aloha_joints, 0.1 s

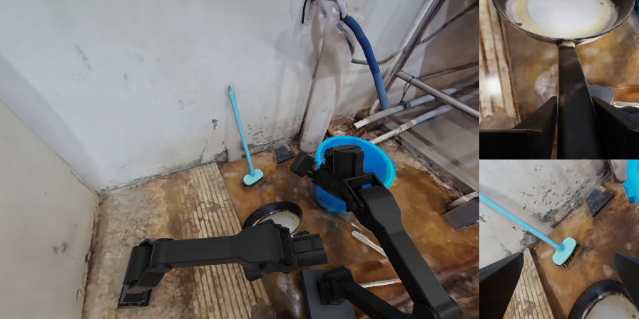R joints 14 57 67 -44 -1 40, 296 -228 295, 80 23 -56, -14 -83 -54, 80. L joints -87 114 116 -74 -13 -101, 64 -133 194, 25 -29 -93, 24 -91 35, 24. Camera -95 -11 796, 65 -1 -76, -1 -100 0
[-1.513, 1.996, 2.031, -1.289, -0.226, -1.763, 0.28, 0.249, 1.002, 1.170, -0.763, -0.026, 0.698, 0.92]

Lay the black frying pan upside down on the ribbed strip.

[-1.359, 1.776, 1.830, -1.031, -0.062, -1.856, 0.00, 0.363, 0.869, 1.094, -0.748, -0.060, 1.116, 0.81]
